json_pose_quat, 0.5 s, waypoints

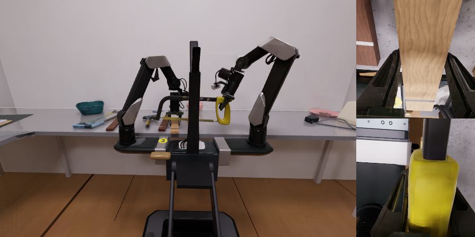R 98 -166 169, -1 40 -92, 100 3 0, 25. L 180 94 40, -7 -1 -100, 4 -100 0, 45. Camera -787 40 389, 95 3 -31, 4 -100 0
{"right": {"position": [0.098, -0.166, 0.169], "rotation": [0.146, -0.682, -0.702, -0.141], "gripper": 0.025}, "left": {"position": [0.180, 0.094, 0.040], "rotation": [0.003, 0.999, 0.021, -0.037], "gripper": 0.045}}

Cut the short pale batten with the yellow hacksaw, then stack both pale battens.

{"right": {"position": [0.095, -0.169, 0.146], "rotation": [0.131, -0.686, -0.706, -0.118], "gripper": 0.014}, "left": {"position": [0.176, 0.078, 0.023], "rotation": [0.000, 0.999, 0.015, -0.039], "gripper": 0.000}}
